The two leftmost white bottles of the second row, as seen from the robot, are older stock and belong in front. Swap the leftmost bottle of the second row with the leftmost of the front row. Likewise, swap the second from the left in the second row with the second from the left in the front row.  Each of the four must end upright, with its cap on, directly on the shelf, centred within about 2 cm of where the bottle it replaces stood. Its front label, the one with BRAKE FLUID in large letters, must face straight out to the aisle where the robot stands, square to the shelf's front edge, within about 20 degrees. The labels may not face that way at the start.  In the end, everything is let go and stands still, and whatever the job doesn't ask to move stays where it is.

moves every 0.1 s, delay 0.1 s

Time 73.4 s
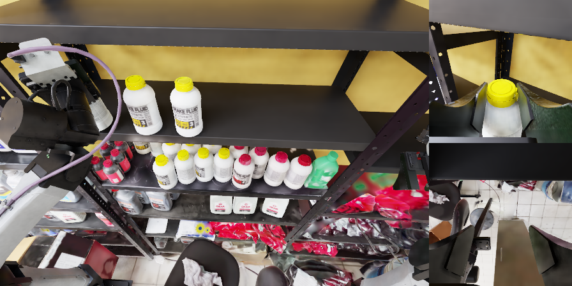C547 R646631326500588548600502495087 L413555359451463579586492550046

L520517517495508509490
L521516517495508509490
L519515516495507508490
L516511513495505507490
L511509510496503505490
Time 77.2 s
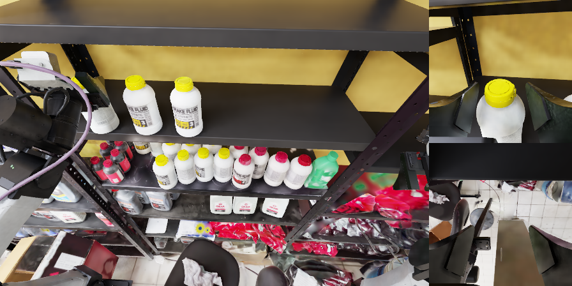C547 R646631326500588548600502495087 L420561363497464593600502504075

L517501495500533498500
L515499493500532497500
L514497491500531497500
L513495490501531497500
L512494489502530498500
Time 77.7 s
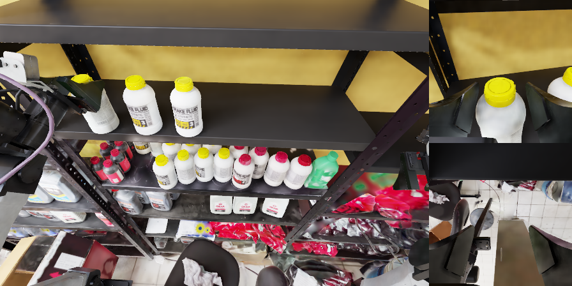C547 R646631326500588548600502495087 L422562362531466589594500467075

L511492490503530498500
L511491493503529498500
L507493498503528498500
L504493499503526499500
L501491499503518499491
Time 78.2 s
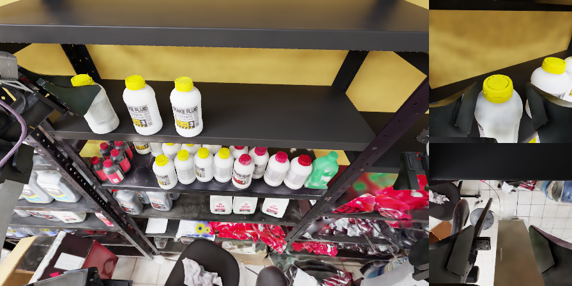C547 R646631326500588548600502495087 L422563361557467575579497439074

L501490498504512499491
L499487498505507499494
L496487501505504498500
L496487502505502498500
L496487502504500498500
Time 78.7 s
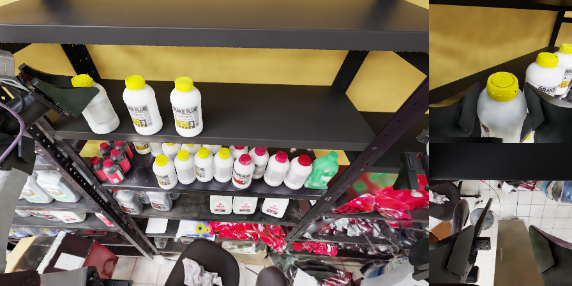C547 R646631326500588548600502495087 L423564361564467569572496431070

L495488502504499499507
L495488502504498499500
L495488502504498499500
L495488502504498499500
L495488502504498498500
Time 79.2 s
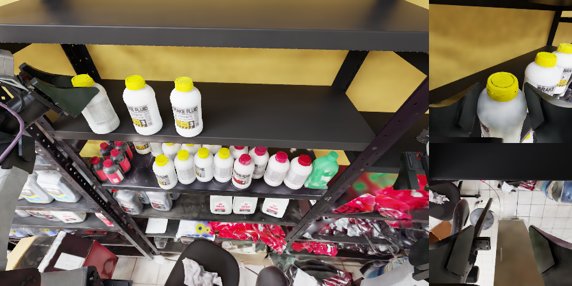C547 R646631326500588548600502495087 L423563361565467568571496430069

L496489502504497498500
L496494503502497498500
L497499504
L500500500500500500500
L500500500
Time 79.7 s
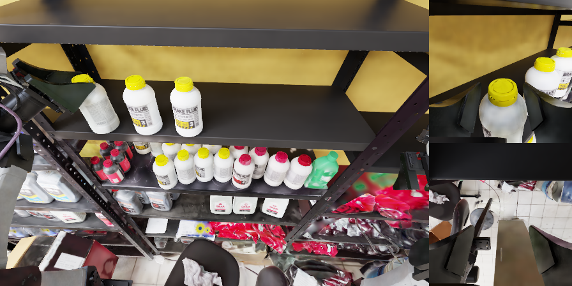C547 R646631326500588548600502495087 L422560361564463568572499431067

hold
hold
L501502499
L501502499
L501502499499500500490
L501502499498500499490
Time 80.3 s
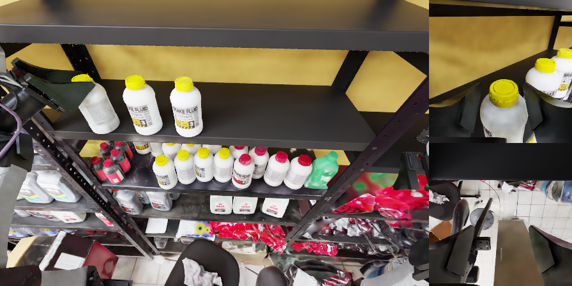C547 R646631326500588548600502495087 L422560361564463567572499431063

L501502499498500499460
L501502499498500499460
L501495500498500499460
L501488500499500499460
L501488500499500499460
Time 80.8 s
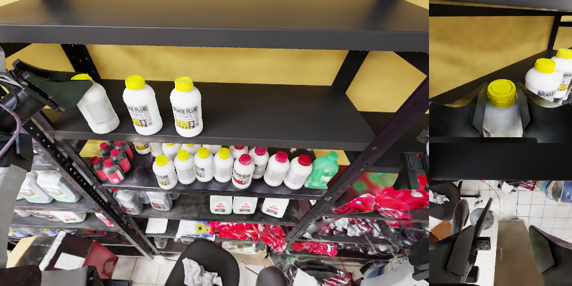C547 R646631326500588548600502495087 L422560362564465568572497431046

L501488497
L502489495
L502489494503500500490
L502488494503500500490
L502489494503500500490
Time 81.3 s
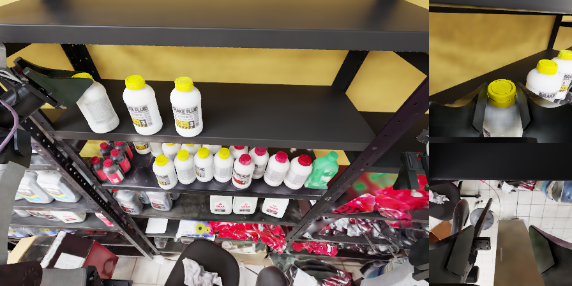C547 R646631326500588548600502495087 L421559362564466569572495431046

L502489494504500500490
L501489494505500500490
L501489494505500500490
L501490494505500500490
L501490494505499501490
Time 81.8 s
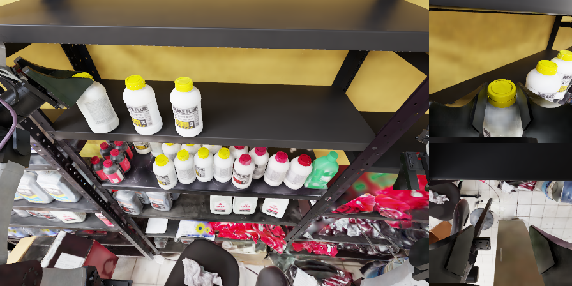C547 R646631326500588548600502495087 L422559362564466569572494431046

L500490495505499501490
L500490495505499501490
L499492496504499501490
L500495498503499501490
L500497498
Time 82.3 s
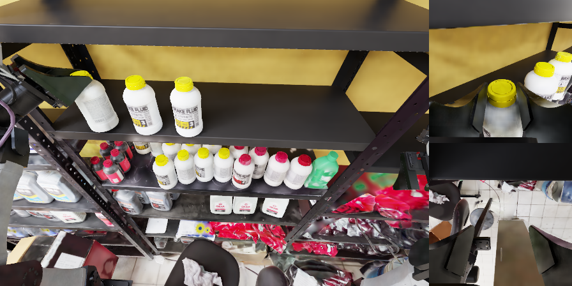C547 R646631326500588548600502495087 L422558361564465568572496430046

L500498499
L499498499
hold
hold
hold
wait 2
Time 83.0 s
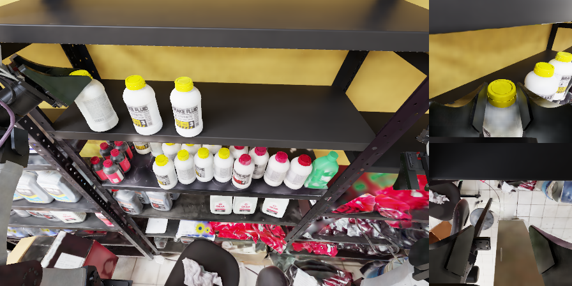C547 R646631326500588548600502495087 L422557361564465568572497431046

L495500504499492499490
L490502509498484499490
L488500509497476500490
L489499505497472500490
L490496501498470501490
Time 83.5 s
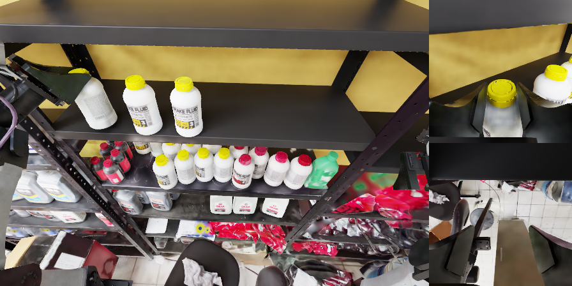C547 R646631326500588548600502495087 L420557364549465580585497447046

L487495499498469501490
L485494499499469501490
L484493499500469501490
L484494497501469501490
L486492495502470502490
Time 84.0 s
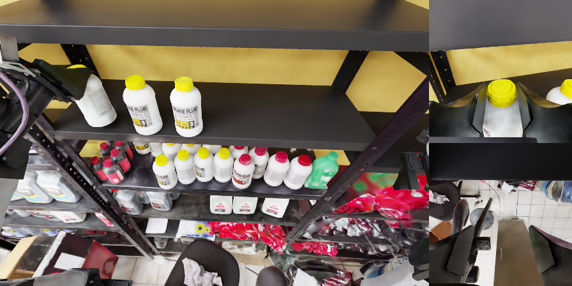C547 R646631326500588548600502495087 L419555365521467592597497476046

L486489492503471502490
L486486489504472502490
L487483488505473501490
L489482489506473500490
L491483491507474500490
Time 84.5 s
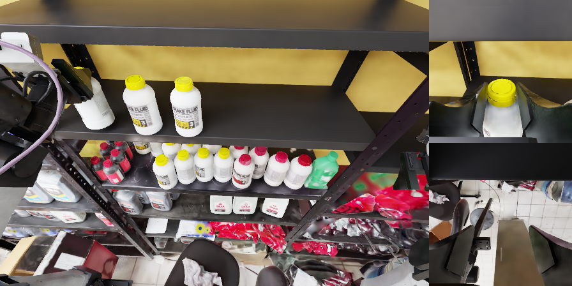C547 R646631326500588548600502495087 L416555362485469594599501516046

L494483495507475500490
L499487500507478500490
L505491503506481500490
L511498506505488501490
L516503509504494502490
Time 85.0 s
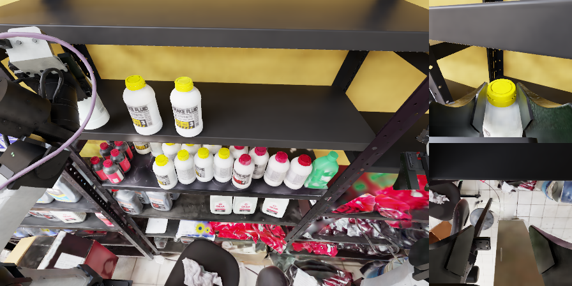C547 R646631326500588548600502495087 L413553360459466585590498543046

L517504511504499503490
L520511514502503505490
L524518519500507508490
L528518521498509510490
L528517519499510510490
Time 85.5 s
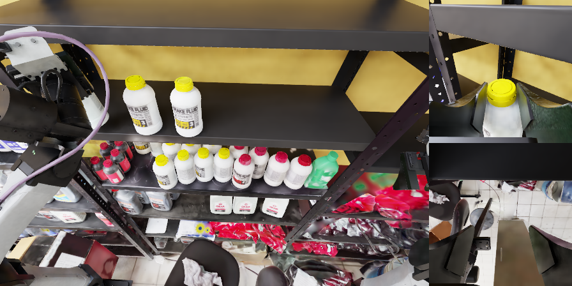C547 R646631326500588548600502495087 L411554359449467579585493552046

L525512516500511509490
L525512515500511509490
L524511514500512509490
L523510512501512509490
L523510511501512509490
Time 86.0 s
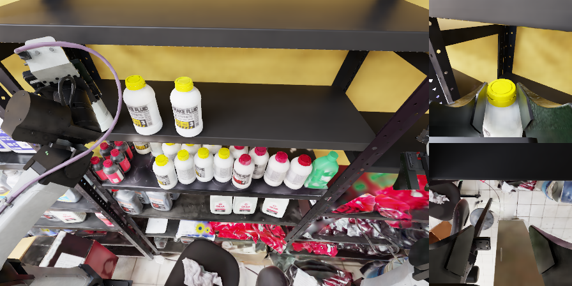C547 R646631326500588548600502495087 L413559361449468580585496553046

L522506509501512508490
L521502509502512508490
L521502509501512508490
L522503510501512508490
L522502510501512508490
L522502510501512508490
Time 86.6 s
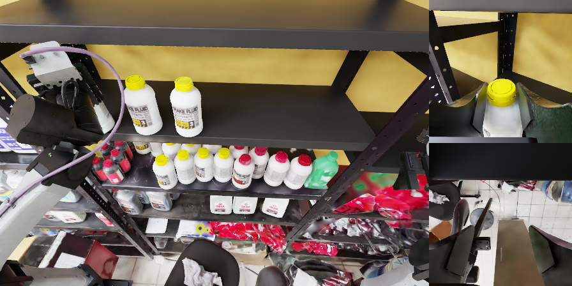C547 R646631326500588548600502495087 L413560360449467580585496552046

L521502510501511508490
L520502510501510507490
L518502510501509507490
L517501510500508506490
L514501509500506504490
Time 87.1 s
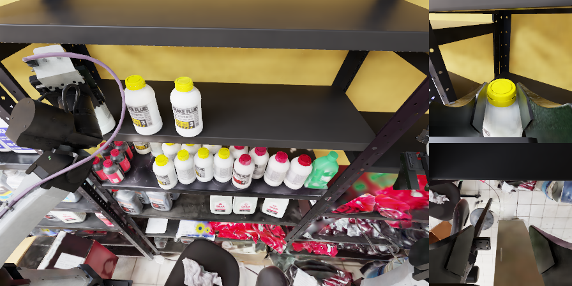C547 R646631326500588548600502495087 L416560361456464583588500547046

L510501507500504503490
L507501506500503502490
L504501505
L502501503
hold
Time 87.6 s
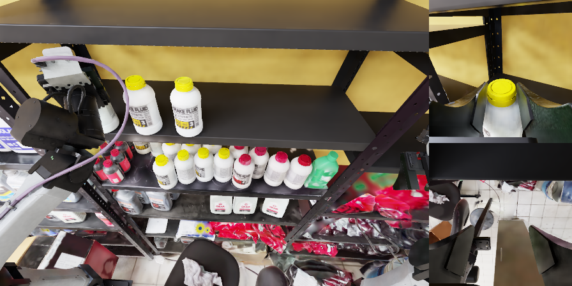C547 R646631326500588548600502495087 L418560363461463584590501543046

L498501501
L498501501
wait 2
L499501501499499500530
L499501501499499500530
L499501501499499500527
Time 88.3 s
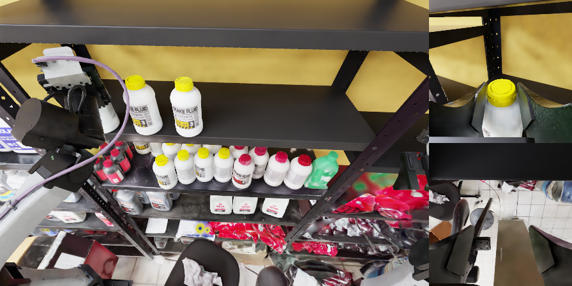C547 R646631326500588548600502495087 L419559362462462584591500542073

L499504501498498500500
L499507502497497501500
L498507502497497501500
L497506501497497501500
L497501494496496501500
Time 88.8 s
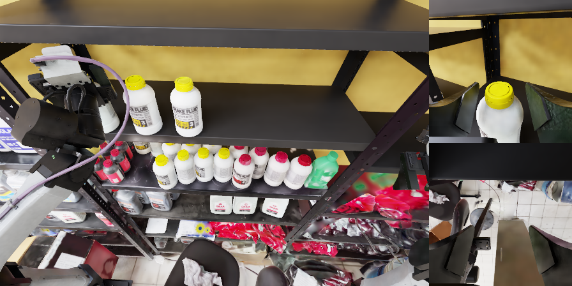C547 R646631326500588548600502495087 L419559363462462584591500542075

L499497488496495501500
L503492478497496501500
L507491470498497501500
L512493467498501501500
L513493464500504500500
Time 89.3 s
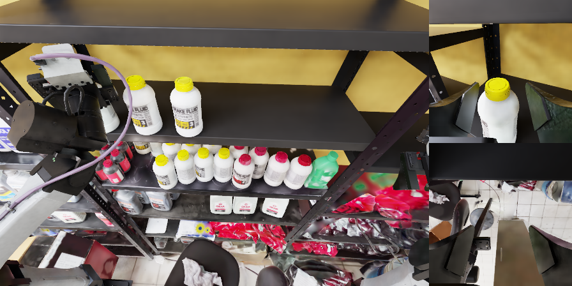C547 R646631326500588548600502495087 L426557356463463585591502541075

L514493467500507499500
L517495471501510499500
L524501480500511500491
L531506487499512501491
L533510493498511502494
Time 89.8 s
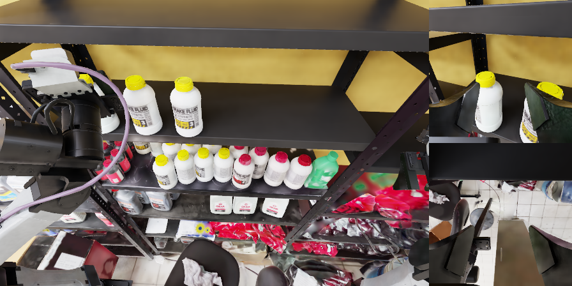C547 R646631326500588548600502495087 L435553347474462589596498527067

L532511496498510503500
L530512500498509503500
L525512502498507503500
L524512503498508504500
L523511502499508504500
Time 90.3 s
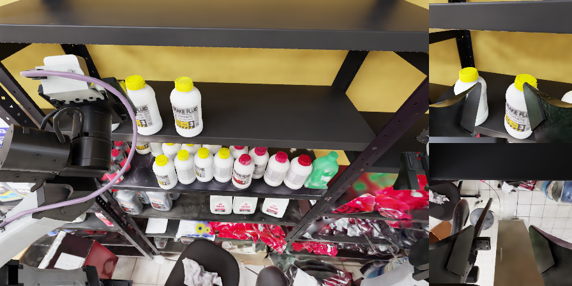C547 R646631326500588548600502495087 L443555345481463591598496519067

L523511501499509505500
L523511501499509505500
L523513502498508506500
L521513502498507506500
L521513502498508506500
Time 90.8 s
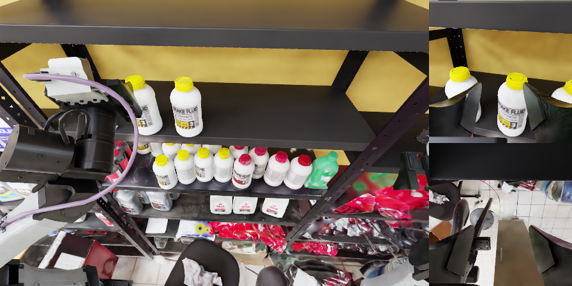C547 R646631326500588548600502495087 L446555345486462592599495513067

L522514502498508507500
L520514502498507507500
L518513502498506506500
L515513502498505506500
L514512502498504506500
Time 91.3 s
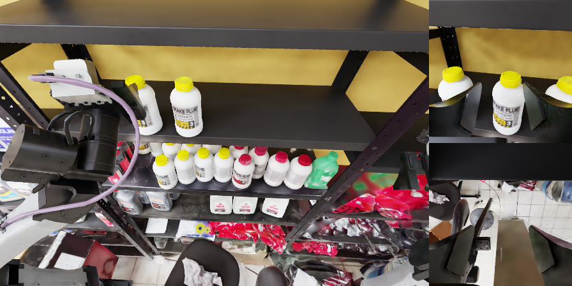C547 R646631326500588548600502495087 L448555345490462592599496509067

L513512502498504506500
L513512502498504506500
L511510502498503505500
L506506500499502503500
L502502499
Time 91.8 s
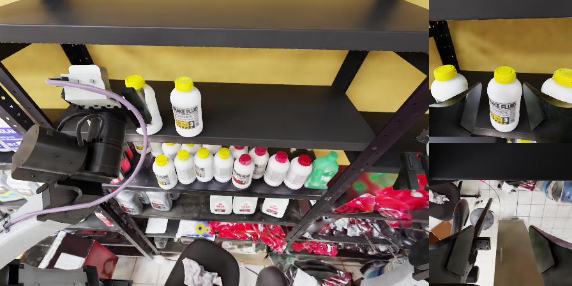C547 R646631326500588548600502495087 L452558346494464593600501506067

hold
L498498499
L497497499
L497497499
L497497499
L497498499
L497498499
L497498499
L497498499
L499498507501501499500
L502500515
L504500523
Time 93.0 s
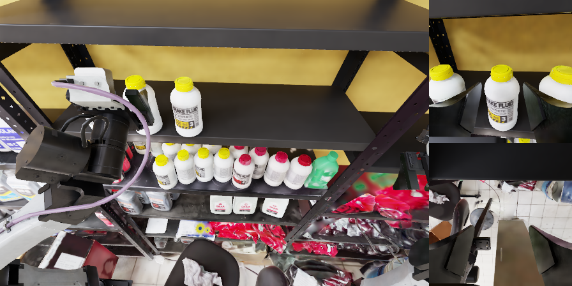C547 R646631326500588548600502495087 L453559347496463593600501504067

L504501528
L507501524
L507502521
L505500518500500500500
L502498518
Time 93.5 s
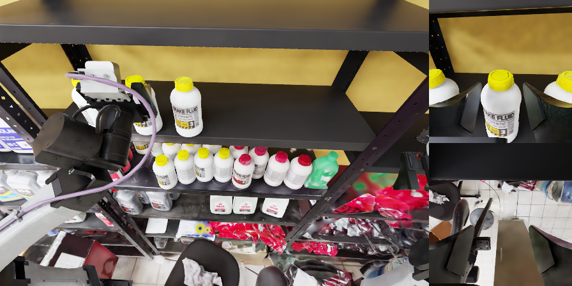C547 R646631326500588548600502495087 L453560355496463593600501505067

L501498516
L501499513
L501500512
L500501511500499500500
L499503513
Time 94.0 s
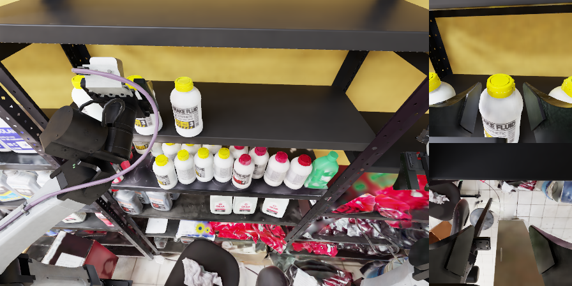C547 R646631326500588548600502495087 L453560358496463593600501505067

L500503512500498500500
L501503511
L502503509
L502502508
L501501507
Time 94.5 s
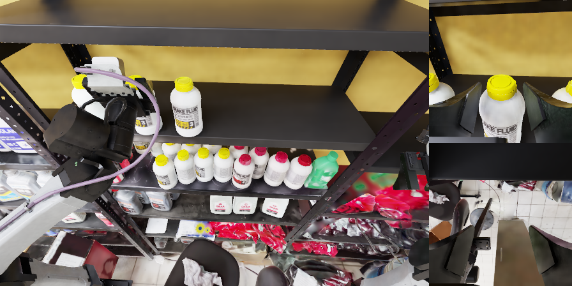C547 R646631326500588548600502495087 L452561359495464593600501506067

L501501507
L501500506
L500497502
L499496500
L499496499
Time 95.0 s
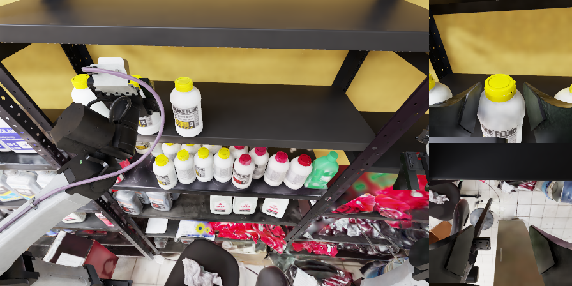C547 R646631326500588548600502495087 L453562361494464593600502507067

L499496499
L499496499
L499497499
L499498499
hold
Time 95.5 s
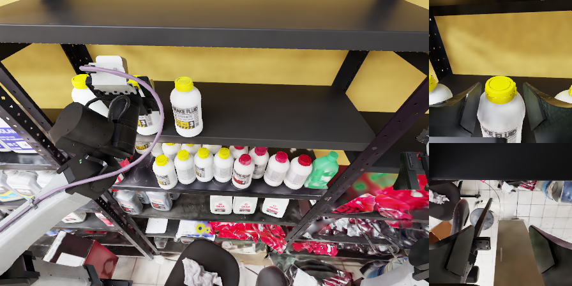C547 R646631326500588548600502495087 L453561361494464593600501507067

hold
hold
L500500500499500500460
L500500500499500500460
L501503500499500501460
L502504501499500501460
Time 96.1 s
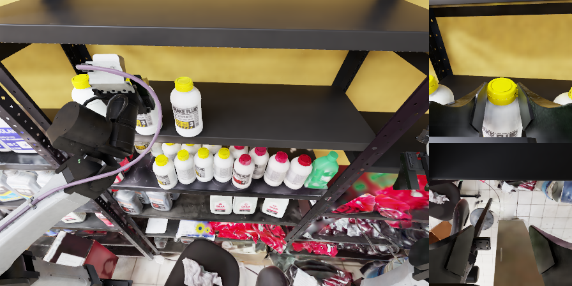C547 R646631326500588548600502495087 L452560361494463593600500507047

L502504501499500501460
L501504501499500501460
L501504501
L502503501
L501496501
L501489501
L501489501
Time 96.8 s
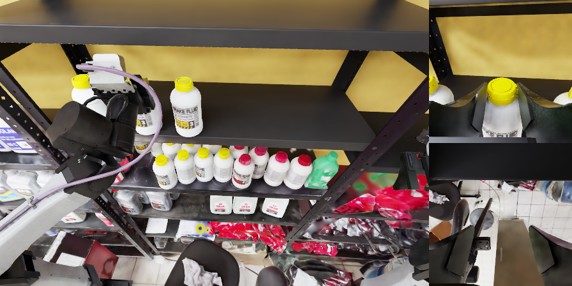C547 R646631326500588548600502495087 L453560361494464593600501507047

L499490499
L497490496
L496490496
L496490496
L496490496
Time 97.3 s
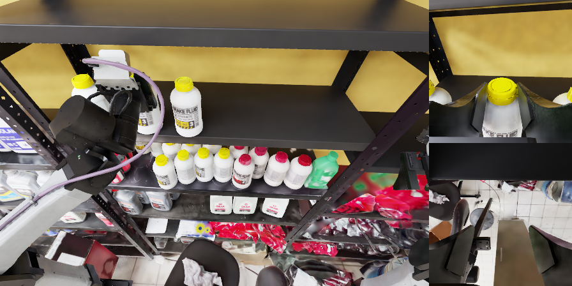C547 R646631326500588548600502495087 L453560362495465594600503507047

L496490496
L496491496
L495491496502500498490
L496491496502500498490
L496491496502500498490
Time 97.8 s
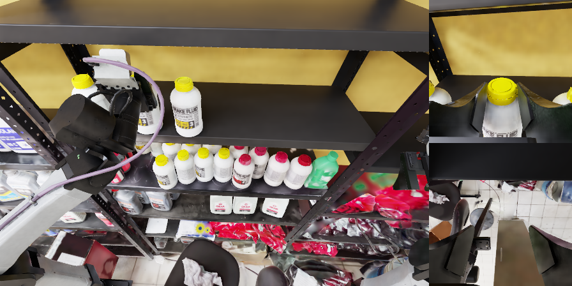C547 R646631326500588548600502495087 L454560362495466594600503507047

L496491496503500498490
L496491497503499497490
L496492497503500497490
L496492497503500497490
L496492497503500497490
L497492497503500497490
L497492497503500497490
L497493497502500498490
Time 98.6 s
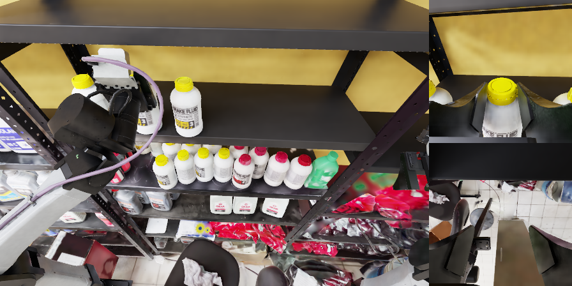C547 R646631326500588548600502495087 L453559362494465594600502507047

L498495498
L498496498
L498496498
L499497498
L499498499
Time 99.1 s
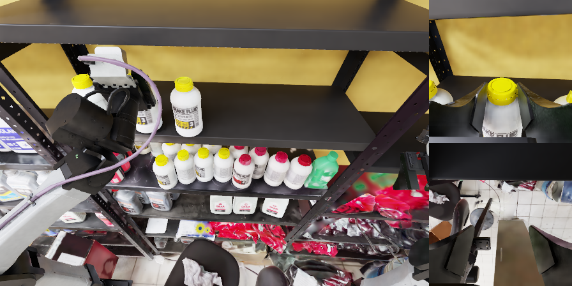C547 R646631326500588548600502495087 L453558362494465593600501507047

hold
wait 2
L497498491500499501490
L495496484500498501490
L490493472
L488490460
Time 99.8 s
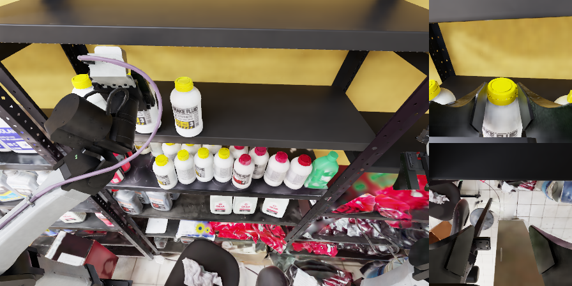C547 R646631326500588548600502495087 L453558359493465593600503509047

L484490453
L481494454
L482502458499498501490
L487511463498498503490
L492522468498499504490
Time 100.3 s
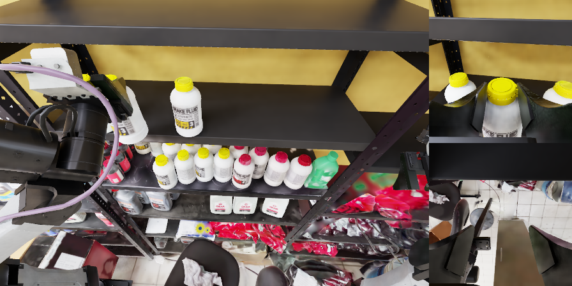C547 R646631326500588548600502495087 L445550338491462592600494508047

L496529471498500505490
L499538479499502506490
L502543484499503506490
L503548492500502507490
L506550497500502509490
